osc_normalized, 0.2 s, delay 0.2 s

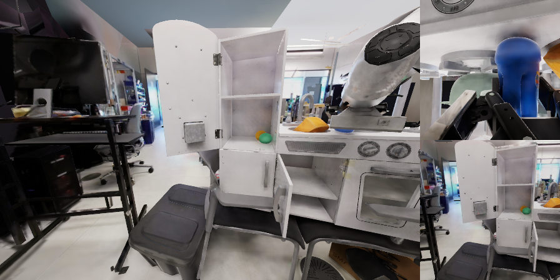R 642 -284 318, 51 -72 -47, 82 57 0, 47. Camera 313 370 380, 92 -30 -24, -31 -95 -3

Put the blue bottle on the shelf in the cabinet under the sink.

[-0.001, -0.003, -0.003, 0.000, 0.000, 0.000, 0.31]
